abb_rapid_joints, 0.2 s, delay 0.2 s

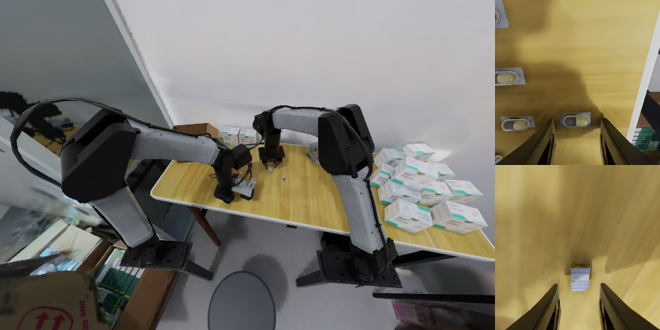R joints 34 133 110 -69 0 26, 364 -64 30, -3 -2 -100, 14 -99 2, 36. L joints -45 103 61 -49 0 53, 211 101 16, -1 1 -100, -99 13 2, 41. Camera -83 -11 553, 65 7 -76, 7 -100 -4
T_ROB_R: MoveAbsJ [34.1,132.6,109.6,-69.0,0.0,25.9], vmax, fine, tool0;
T_ROB_R: g_MoveTo 35.5;
T_ROB_L: MoveAbsJ [-45.0,102.6,61.0,-49.4,-0.1,52.7], vmax, fine, tool0;
T_ROB_L: g_MoveTo 40.7;

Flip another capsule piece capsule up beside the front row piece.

T_ROB_R: MoveAbsJ [33.8,132.9,106.7,-65.0,-0.2,26.7], vmax, fine, tool0;
T_ROB_R: g_MoveTo 35.7;
T_ROB_L: MoveAbsJ [-45.0,100.3,66.5,-56.8,-0.1,52.6], vmax, fine, tool0;
T_ROB_L: g_MoveTo 42.5;
